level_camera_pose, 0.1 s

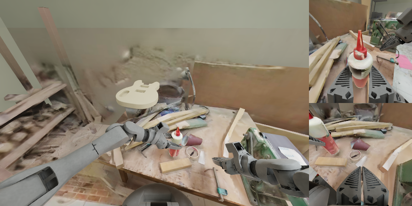R 345 623 364, -15 79 60, 97 0 25, 3. L 140 586 457, 77 57 28, 33 1 -94, 73. Base. Camera 740, 0 55 84, 100 0 0
R586656341485579560597500525003 L535647364577557528533501406073 B500500500

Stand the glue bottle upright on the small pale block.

L535645356577557527533501406058
